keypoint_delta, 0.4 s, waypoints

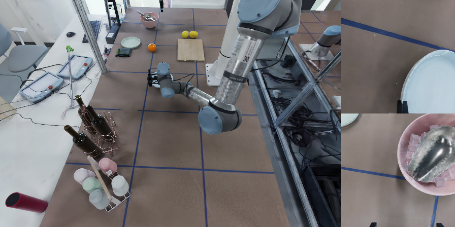R -86 814 1832, 2 100 -7, -11 7 99, 88. L -59 941 916, -6 90 42, -11 -43 90, 3. Camera 1004, 0 81 58, 100 0 0

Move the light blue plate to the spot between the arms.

L537509633500498503499495511
